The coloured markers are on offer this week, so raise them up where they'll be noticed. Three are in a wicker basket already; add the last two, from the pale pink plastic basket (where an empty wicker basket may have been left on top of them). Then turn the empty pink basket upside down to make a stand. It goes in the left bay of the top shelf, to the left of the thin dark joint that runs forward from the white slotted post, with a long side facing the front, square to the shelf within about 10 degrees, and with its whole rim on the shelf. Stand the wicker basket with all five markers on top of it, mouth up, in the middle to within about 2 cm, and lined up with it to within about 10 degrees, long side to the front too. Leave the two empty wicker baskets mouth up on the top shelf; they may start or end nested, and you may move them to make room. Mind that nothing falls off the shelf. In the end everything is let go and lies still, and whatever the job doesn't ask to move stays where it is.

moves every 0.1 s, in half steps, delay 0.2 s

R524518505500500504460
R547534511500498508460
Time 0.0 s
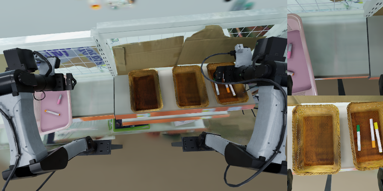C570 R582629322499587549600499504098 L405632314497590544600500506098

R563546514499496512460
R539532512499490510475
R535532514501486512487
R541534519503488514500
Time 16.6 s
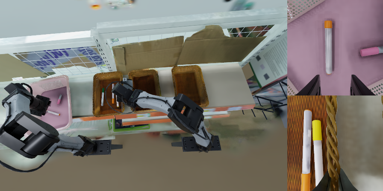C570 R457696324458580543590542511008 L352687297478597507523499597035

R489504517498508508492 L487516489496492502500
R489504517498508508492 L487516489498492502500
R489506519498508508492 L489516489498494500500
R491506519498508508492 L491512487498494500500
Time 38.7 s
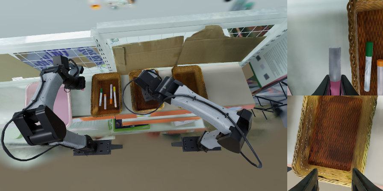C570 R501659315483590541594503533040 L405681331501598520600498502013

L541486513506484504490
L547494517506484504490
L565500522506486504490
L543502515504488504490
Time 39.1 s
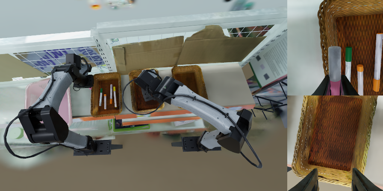C570 R501659315483590541594503533040 L416681334501598522600498505013

L527524514502486504490
L523542515504488504490
L527560510500490506490
L518548497496492506490
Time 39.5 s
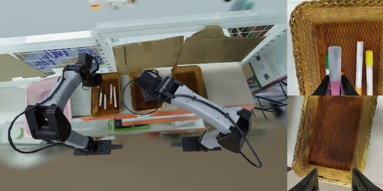C570 R501659315483590541594503533040 L425684337501597525600497509013

L504540498498492506490
L494534502502494504490
L494538500500496506490
L494534496498496506490
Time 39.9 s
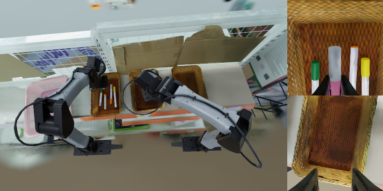C570 R501659315483590541594503533040 L429693338500597524599497511013

L494526498500498506490
L492520500
L492518500
L492516498
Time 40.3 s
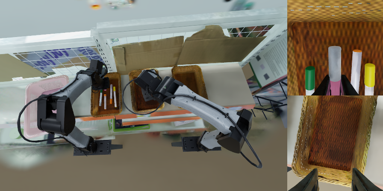C570 R501659315483590541594503533040 L430698337500597523599498511013

L494516498
L494516500
L492512500
L490506499
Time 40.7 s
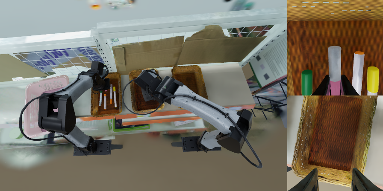C570 R501659315483590541594503533040 L430701337500597523599498511013

L490500499
L490498501
L490498501
L490498501
L492498502
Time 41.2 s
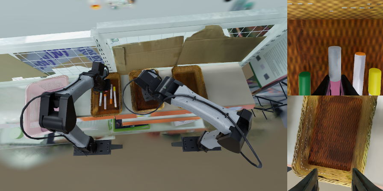C570 R501659315483590541594503533040 L430702337499597523599498511013

L494498500
hold
hold
hold
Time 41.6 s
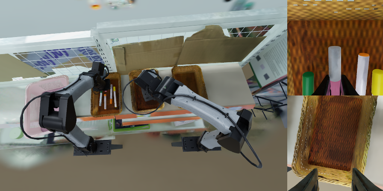C570 R501659315483590541594503533040 L429702337497597523599500512013

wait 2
L500498500500500498518
L500498500500500498518
L500498502500500498513
L502498500
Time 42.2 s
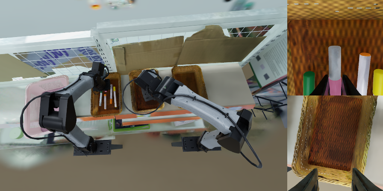C570 R501659315483590541594503533040 L429702337497597523599500512029

hold
hold
L502452496
L500406494
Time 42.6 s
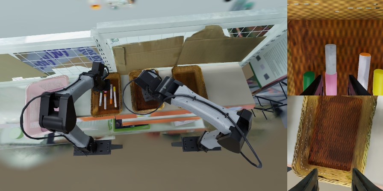C570 R501659315483590541594503533040 L429702337497597523599500512030

L492364494514492497500
L484340505532484494500
L469370482533474490500
L456406471531466490500
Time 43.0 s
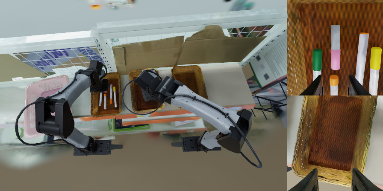C570 R501659315483590541594503533040 L428689331497598521599501513030

L458448465521468491500
L457476453517466489500
L449484447519464487500
L458486459515470491500
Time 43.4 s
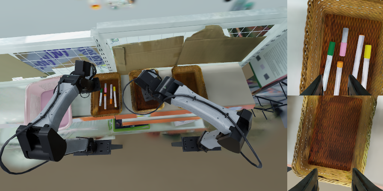C570 R501659315483590541594503533040 L422677326496594534596494528030

L460482459519470489500
L455486453521466487500
L463490458517472491500
L462484460519472489500
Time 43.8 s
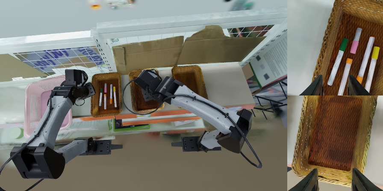C570 R501659315483590541594503533040 L414676318494591542589486543030

L457488453521468487500
L464492460515474491500
L464486462519474489500
L459492453519470487500
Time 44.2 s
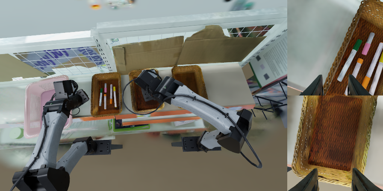C570 R501659315483590541594503533040 L408673310490586550581478555030

L466494460517476489500
L468488460519476489500
L461492452519472487500
L470494460515478489500
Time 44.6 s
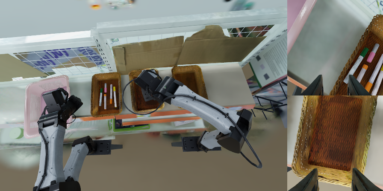C570 R501659315483590541594503533040 L401672304485581557571469563030

L473492458517480489500
L467494452519476487500
L476496462515482491500
L476492464519486491500
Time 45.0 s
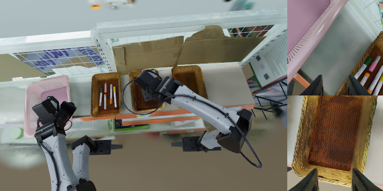C570 R501659315483590541594503533040 L393670295477576561554458573030

L469492456521482491500
L478496465514488493500
L482490469518492493500
L472486460522486493500
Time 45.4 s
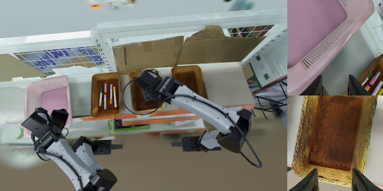C570 R501659315483590541594503533040 L386669287469571563540449576030

L478488471518490495500
L478486473522494497500
L470486464524488495500
L476486472520492497500
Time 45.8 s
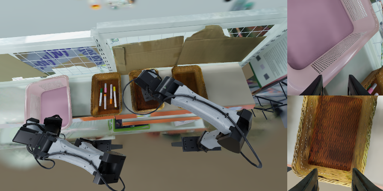C570 R501659315483590541594503533040 L381668280464567565527441576030

L474480474522492499500
L462476466524486501500
L468476472520488503500
L468478472522488503500
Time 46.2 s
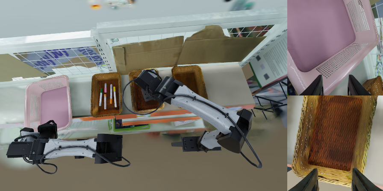C570 R501659315483590541594503533040 L374668272458563565511433573030

L460480463524480503500
L455498455526472502500
L458514459526474502500
L478522475524480495500
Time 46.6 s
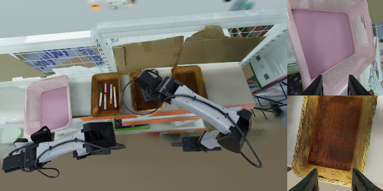C570 R501659315483590541594503533040 L367668264449558564500426567030

L491526485522484493500
L495524492518488495500
L496526494516488495500
L496522496516490495500
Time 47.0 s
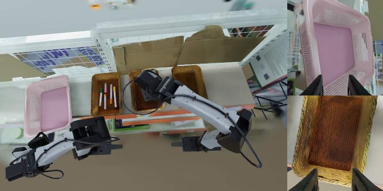C570 R501659315483590541594503533040 L364674260443554563492421560030

L498518496514490497500
L498514496512492497500
L498512496512494497500
L498510496512494497500
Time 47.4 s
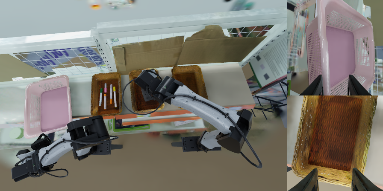C570 R501659315483590541594503533040 L363678259441552562487419557030

L498512498512494497500
L498510498510494499500
L500504500508496498500
L502500500508498498500
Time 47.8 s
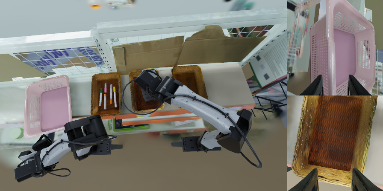C570 R501659315483590541594503533040 L363680258440551561485417554030

L500496500506500500500
hold
L500496502
L500496502
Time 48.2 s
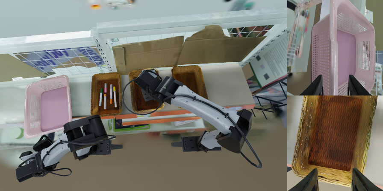C570 R501659315483590541594503533040 L363681258440551561483417553030

L500496502
hold
hold
hold
